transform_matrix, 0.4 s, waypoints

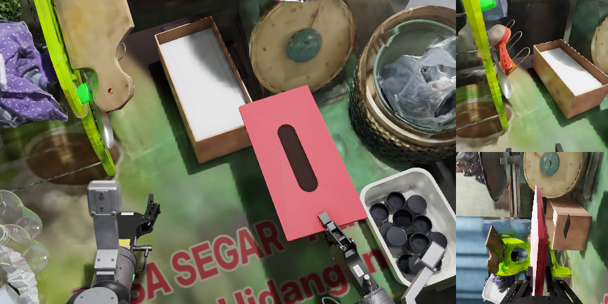R 303 -158 176, 99 16 0, 0 0 -100, 15. L 455 142 162, 77 -28 -57, -34 -94 1, 63. Camera 118 86 1101, 36 -14 -92, -35 -94 0
right matrix: 0.156 0.001 0.988 0.303 -0.988 -0.003 0.156 -0.158 0.003 -1.000 0.001 0.176; gripper: 0.015
left matrix: 0.541 -0.340 0.769 0.455 -0.187 -0.940 -0.284 0.142 0.820 0.010 -0.573 0.162; gripper: 0.063

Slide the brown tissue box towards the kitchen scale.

right matrix: 0.157 0.003 0.988 0.303 -0.988 -0.002 0.157 -0.157 0.003 -1.000 0.002 0.176; gripper: 0.000
left matrix: 0.521 -0.425 0.740 0.440 -0.237 -0.905 -0.353 0.197 0.820 0.008 -0.572 0.183; gripper: 0.070
